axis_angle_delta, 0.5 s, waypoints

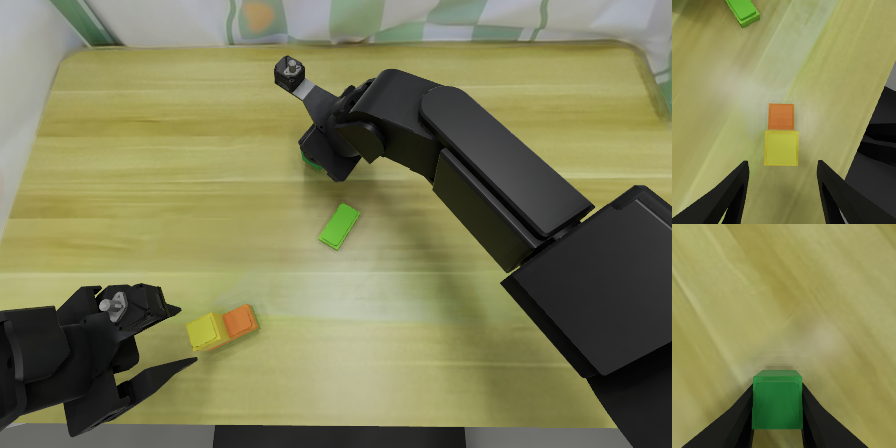R 551 43 43, 28 46 -84, 85 -53 -1, 31. L 291 173 100, 21 -46 -86, -88 -47 4, 52. Camera 290 3 473, 32 2 -95, 3 -100 -1

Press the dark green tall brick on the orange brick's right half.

right position: -11.3 2.9 5.4; rotation: -0.01 -0.02 1.00 32.5; gripper: 1.8
left position: 17.4 1.3 -0.6; rotation: -0.07 -0.18 0.98 20.2; gripper: 5.2
